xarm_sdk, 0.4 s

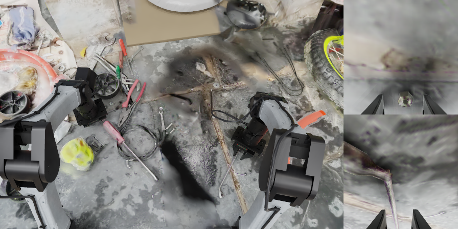R 268 -284 21, -32 19 -93, -55 -84 2, 24. L 403 225 13, 3 0 -100, 43 -90 1, 35. Camera 51 -50 859, 40 0 -91, -1 -100 0
right.set_servo_cartesian([268.1, -283.6, 20.9, 178.7, 22.0, -33.8])
right.set_gripper_position(208)
left.set_servo_cartesian([402.8, 224.6, 13.4, 179.4, -1.7, 25.6])
left.set_gripper_position(305)

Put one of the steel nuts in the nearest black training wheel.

right.set_servo_cartesian([287.7, -249.3, 77.4, 182.4, 15.0, -26.4])
right.set_gripper_position(431)
left.set_servo_cartesian([402.9, 224.7, 8.4, 179.3, -1.7, 26.4])
left.set_gripper_position(311)
